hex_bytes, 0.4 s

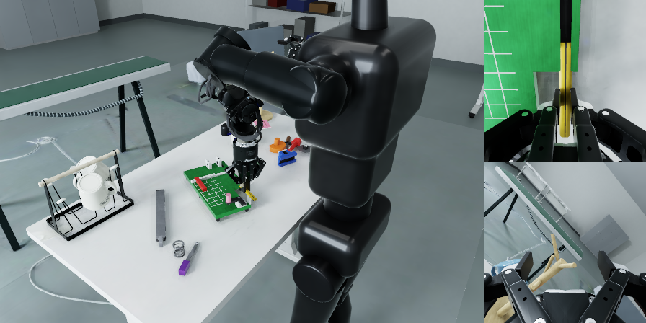R 127 390 1485, -89 2 45, 30 -72 63, 87. L 8 665 945, 1 100 -1, 88 0 47, 14. Camera 704, 0 52 86, 100 0 0

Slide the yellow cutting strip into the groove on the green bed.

8008008008008008000008627FC801800800800E20
